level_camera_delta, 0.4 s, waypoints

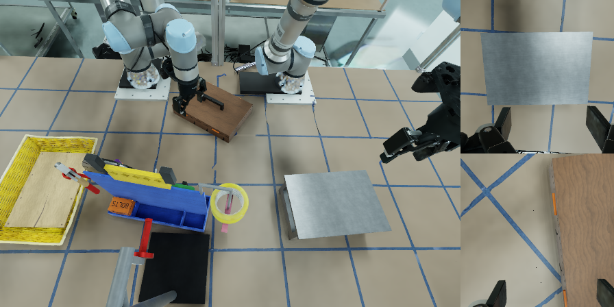R -113 654 560, -1 100 3, 62 -2 79, 88. L 398 401 224, 0 100 0, 100 0 9, 76. Camera 813, 5 87 49, 100 -5 0

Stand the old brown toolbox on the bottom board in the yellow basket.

R576522611497487499499 L500500500500500500501
